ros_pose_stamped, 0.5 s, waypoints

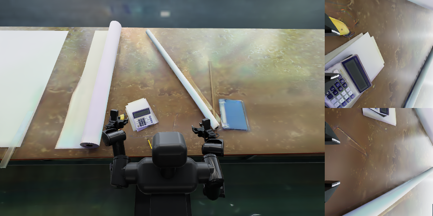R 394 -252 176, 75 30 -59, 34 -94 -5, 61. L 466 317 166, 75 -25 -61, -24 -97 10, 61. Camera -141 40 1358, 51 -2 -86, -1 -100 2
right_pose: {position: {x: 0.3942, y: -0.2521, z: 0.1764}, orientation: {x: -0.882, y: -0.142, z: -0.439, w: 0.100}}
right_gripper: {position: 0.0612}
left_pose: {position: {x: 0.4657, y: 0.3174, z: 0.1661}, orientation: {x: 0.894, y: -0.089, z: 0.429, w: 0.097}}
left_gripper: {position: 0.0612}

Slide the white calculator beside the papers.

right_pose: {position: {x: 0.4545, y: -0.1210, z: 0.1433}, orientation: {x: -0.882, y: -0.178, z: -0.402, w: 0.167}}
right_gripper: {position: 0.0605}
left_pose: {position: {x: 0.4811, y: 0.2898, z: 0.1366}, orientation: {x: 0.901, y: -0.039, z: 0.405, w: 0.150}}
left_gripper: {position: 0.0604}
